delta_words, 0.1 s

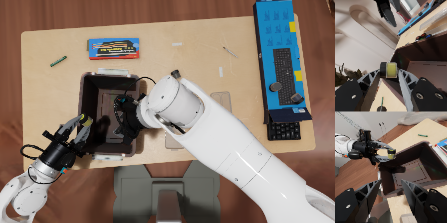R -129 626 14, -63 76 -15, 26 39 88, 48. L -257 677 29, 52 25 82, 40 77 -50, 34. Camera 875, 1 100 9, 100 -1 0

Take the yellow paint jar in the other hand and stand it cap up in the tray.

R left 12 up 5 near 3 tipnear 2 ccw 4 tipleft 4 open 2 L right 36 down 8 near 18 tipaway 3 cw 11 tipleft 7 close 34
